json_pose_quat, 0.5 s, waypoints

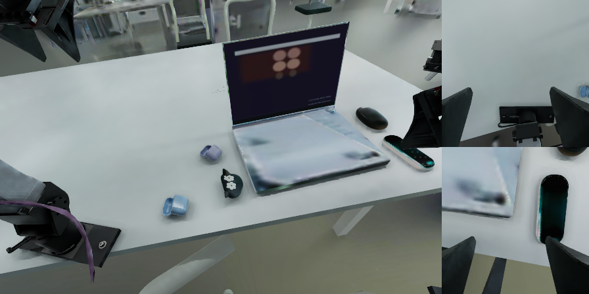R 295 -320 106, 52 34 -79, 51 -86 -3, 80. L 273 443 299, 44 1 -90, -1 -100 -1, 87. Camera -79 6 420, 67 20 -71, 20 -98 -9
{"right": {"position": [0.295, -0.320, 0.106], "rotation": [0.101, -0.912, -0.247, -0.312], "gripper": 0.080}, "left": {"position": [0.273, 0.443, 0.299], "rotation": [0.004, -0.974, 0.005, -0.227], "gripper": 0.087}}

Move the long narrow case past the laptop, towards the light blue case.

{"right": {"position": [0.303, -0.388, 0.090], "rotation": [0.095, -0.898, -0.226, -0.366]}}
